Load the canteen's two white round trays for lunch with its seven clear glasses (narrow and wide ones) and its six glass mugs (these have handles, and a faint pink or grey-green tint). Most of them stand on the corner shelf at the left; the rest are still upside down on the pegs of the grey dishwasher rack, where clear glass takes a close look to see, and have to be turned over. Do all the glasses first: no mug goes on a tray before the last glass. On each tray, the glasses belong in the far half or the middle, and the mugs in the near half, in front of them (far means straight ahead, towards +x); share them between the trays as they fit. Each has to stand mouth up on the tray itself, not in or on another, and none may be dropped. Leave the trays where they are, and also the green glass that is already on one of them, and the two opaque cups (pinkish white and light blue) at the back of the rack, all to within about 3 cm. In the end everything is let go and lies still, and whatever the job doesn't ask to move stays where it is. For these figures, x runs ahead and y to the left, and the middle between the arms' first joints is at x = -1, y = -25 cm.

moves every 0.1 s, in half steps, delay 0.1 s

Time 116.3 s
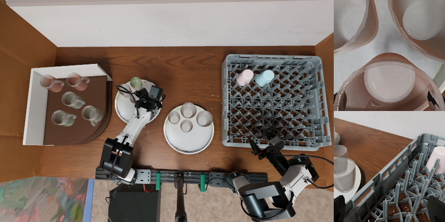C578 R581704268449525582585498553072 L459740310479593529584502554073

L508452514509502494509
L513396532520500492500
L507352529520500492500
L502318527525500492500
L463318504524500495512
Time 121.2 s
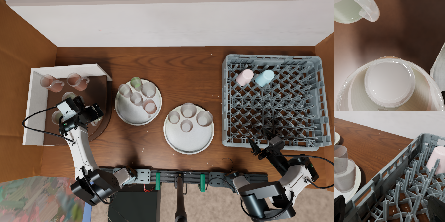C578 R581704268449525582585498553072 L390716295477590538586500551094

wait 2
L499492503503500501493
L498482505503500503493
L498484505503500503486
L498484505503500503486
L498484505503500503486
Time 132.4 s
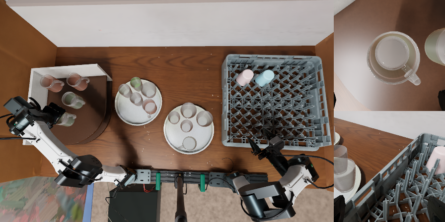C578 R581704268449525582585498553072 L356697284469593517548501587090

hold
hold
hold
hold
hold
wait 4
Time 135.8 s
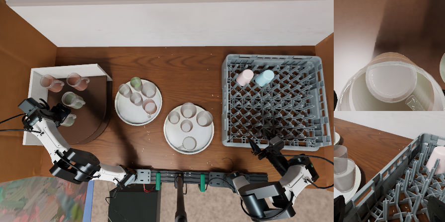C578 R581704268449525582585498553072 L350716288468593517549501587086

L499482503503500503486
L501482502503500503486
L499482503503500503486
L498482501503500503486
L498482501503500503493
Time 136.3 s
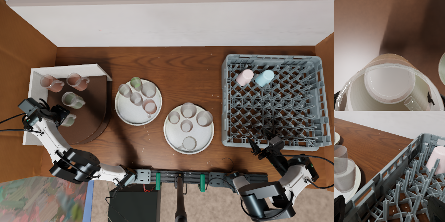C578 R581704268449525582585498553072 L350716288468593518549500587071

L494458507504500505493
L489432511507500506493
L487390512507500508490
L487368512508500510490
L506370515507506508490
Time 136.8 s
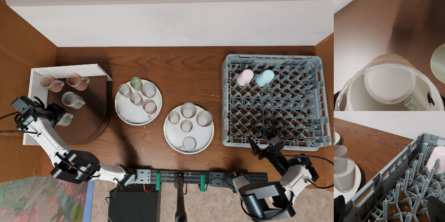C578 R581704268449525582585498553072 L351706288468593518549500587071

L523380521505514507490
L578412529504538505490
L623438539504560505490
L656470550501586504490
L663478551503600503490
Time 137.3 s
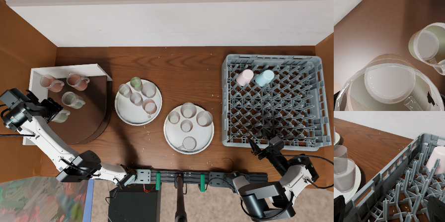C578 R581704268449525582585498553072 L362689291470593523563502577071

L647496549504608505490
L634510550504612505490
L631520547503616503490
L628520546505618502490
L628536550504618499490
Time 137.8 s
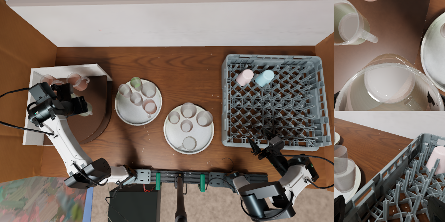C578 R581704268449525582585498553072 L391692299490593534598502522071

L627554554500620496490
L629562554500616496490
L628570550500612496490
L611574540502596495490
L594570531504580494490
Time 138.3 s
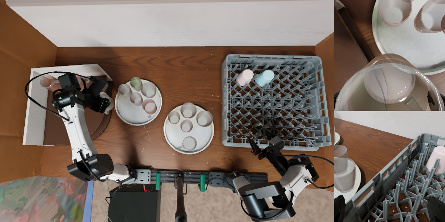C578 R581704268449525582585498553072 L416704306515594530588501452071

L563560518504558494490
L542550507501540493490
L527530504501524493490
L523516504501516493490
L522508506501510493490
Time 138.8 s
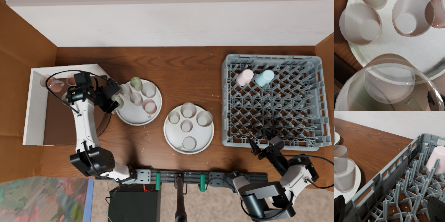C578 R581704268449525582585498553072 L423713307523594525570502429071

L522506506501508491490
L522506506501506491490
L522506506501506491490
L519506505500504494490
L514504503
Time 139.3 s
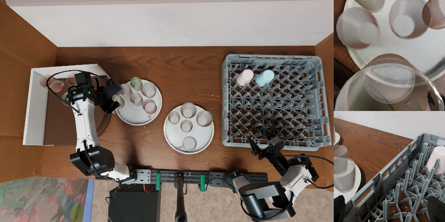C578 R581704268449525582585498553072 L424713308525593525568501427071

L507502501
hold
hold
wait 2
L500518500
L501534502
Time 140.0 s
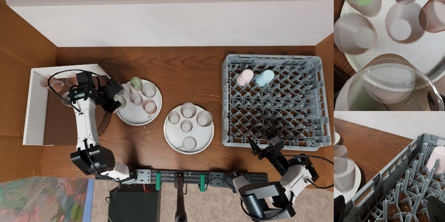C578 R581704268449525582585498553072 L426714308527593525567500426071

L502566499496500501490
L503588497
L502598495
L500596489494498500490
L499572492
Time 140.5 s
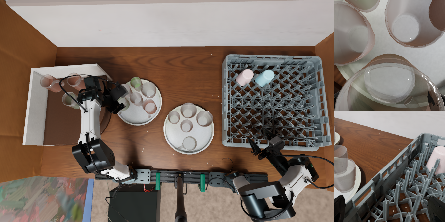C578 R581704268449525582585498553072 L426730309527593525566500425071

L497552493
L496534495
L497526497
L497516497
L497508497
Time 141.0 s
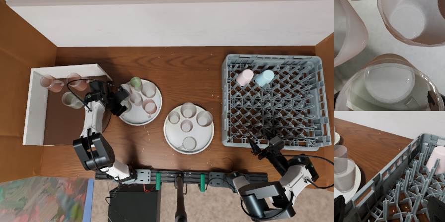C578 R581704268449525582585498553072 L427739308528593524566499425071

L497504497
L497502499
L497502499
L496500500
L496500500
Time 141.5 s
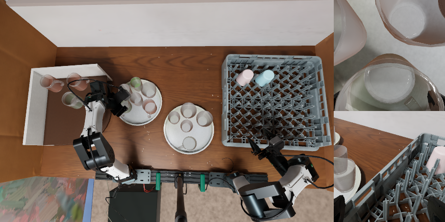C578 R581704268449525582585498553072 L427740308528593524567499426071

L496500500
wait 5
L497500499501500502514
L496500501501500502513
L493452516510500504509
L492404529519500505500
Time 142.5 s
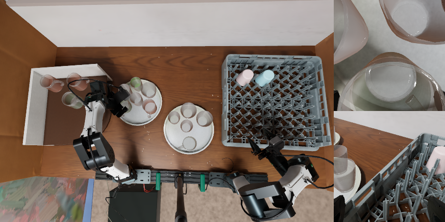C578 R581704268449525582585498553072 L426740308526594524567500426083

L492364529522498506500
L494338522521498504500
L469334508519478503512
L442342500515460500512
L408364492514432498506
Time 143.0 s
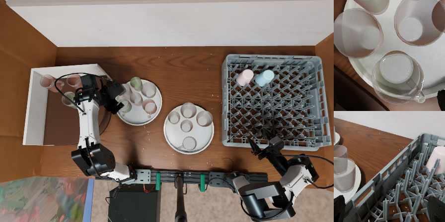C578 R581704268449525582585498553072 L424718310523593529570505429091

L383382487514412497500
L382402480511400496500
L386414479510396494500
L389436482505394491500
L388456485500390489500
